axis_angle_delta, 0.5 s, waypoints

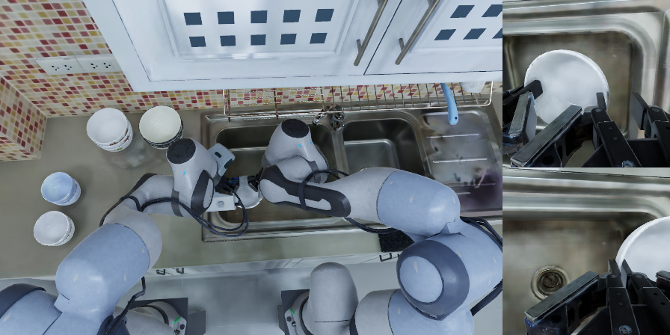R 381 -109 128, -18 22 -96, 0 97 23, 7. L 377 9 165, 0 -22 -98, 3 98 -22, 32. Camera 58 -53 1210, 35 -2 -93, -6 -100 0

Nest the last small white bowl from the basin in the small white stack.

right position: 0.0 -0.1 -0.1; rotation: -0.58 0.68 -0.44 0.5; gripper: 0.0
left position: 0.1 -1.7 -3.5; rotation: 0.54 0.84 -0.03 2.0; gripper: 2.8
